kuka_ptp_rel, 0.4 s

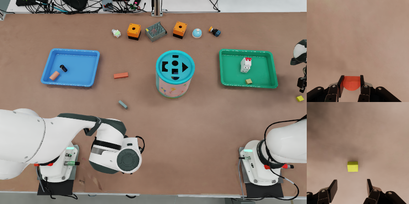R joints -7 18 -23 -128 -20 124 -36, 345 -825 82, -47 -21 -86, 36 -93 2, 61. L joints -97 1 -2 -151 5 146 -152, -42 126 75, 7 8 -99, 77 -64 0, 34. Camera -98 3 1024, 36 2 -93, 1 -100 -2

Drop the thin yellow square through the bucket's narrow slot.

R: PTP_REL {A1 0.30, A2 0.42, A3 -0.33, A4 0.26, A5 0.12, A6 -0.21, A7 0.07}
R: GRIP(61.5)
L: GRIP(0.0)
